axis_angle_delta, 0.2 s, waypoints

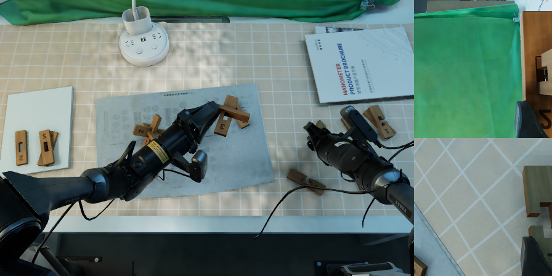R 310 -253 53, 56 11 -82, -54 -71 -46, 24. L 314 -4 187, 69 -72 -6, -5 3 -100, 24. Camera -21 -4 855, 38 1 -92, 2 -100 0

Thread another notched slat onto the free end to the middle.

right position: -0.6 1.6 2.0; rotation: 0.76 0.12 -0.64 22.4; gripper: 0.0
left position: 0.0 0.0 0.0; gripper: 0.0
